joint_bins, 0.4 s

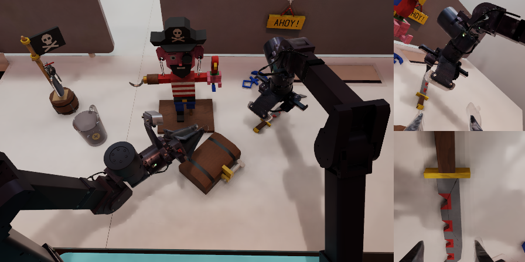R joints 10 132 122 -71 12 -122, 488 -252 62, 15 -18 -97, 74 67 -1, 39. L joints -40 94 29 71 13 -37, 310 -3 179, 61 -79 7, -65 -44 62, 36. Camera -21 -14 690, 54 2 -84, 2 -100 -1

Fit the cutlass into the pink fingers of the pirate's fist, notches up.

128 128 128 128 128 128 117 141 117 119 130 172 103 106
